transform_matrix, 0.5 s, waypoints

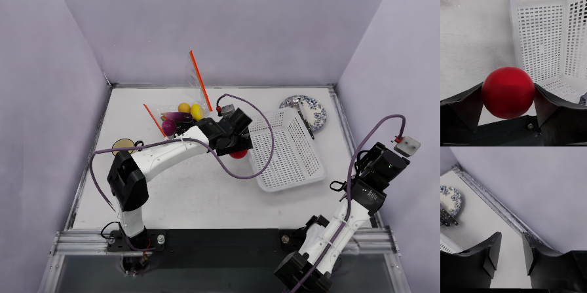R 189 -492 246, 66 -66 -35, -71 -71 0, 34. L 291 -54 175, 53 -25 -81, 7 -94 33, 76. Camera -170 2 944, 52 1 -86, 0 -100 -1
right matrix: 0.247 -0.705 0.664 0.189 -0.249 -0.709 -0.660 -0.492 0.936 -0.002 -0.351 0.246; gripper: 0.034
left matrix: 0.842 0.072 0.534 0.291 0.237 -0.940 -0.247 -0.054 0.484 0.335 -0.808 0.175; gripper: 0.076

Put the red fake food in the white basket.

right matrix: 0.246 -0.705 0.665 0.189 -0.247 -0.709 -0.660 -0.492 0.937 -0.002 -0.349 0.247
left matrix: 0.890 -0.092 0.446 0.257 0.146 -0.870 -0.471 -0.208 0.431 0.484 -0.761 0.140; gripper: 0.035
